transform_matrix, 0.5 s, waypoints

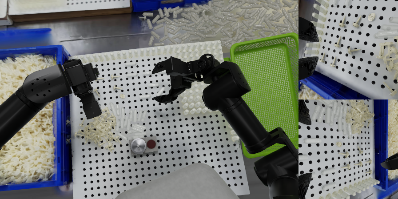R 451 -14 79, 5 71 -71, 100 -4 3, 92. L 504 217 116, 33 8 -94, -26 97 0, 29. Camera 188 20 998, 22 -2 -97, -9 -100 0
right matrix: 0.010 0.999 0.046 0.451 0.708 -0.040 0.705 -0.014 0.707 0.025 -0.707 0.079; gripper: 0.092
left matrix: -0.907 -0.257 0.334 0.504 -0.243 0.967 0.084 0.217 -0.344 -0.005 -0.939 0.116; gripper: 0.029

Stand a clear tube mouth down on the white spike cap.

right matrix: -0.027 0.999 -0.026 0.429 0.755 0.038 0.655 -0.006 0.655 -0.002 -0.755 0.046
left matrix: -0.907 -0.257 0.334 0.504 -0.243 0.966 0.084 0.217 -0.344 -0.005 -0.939 0.116; gripper: 0.030
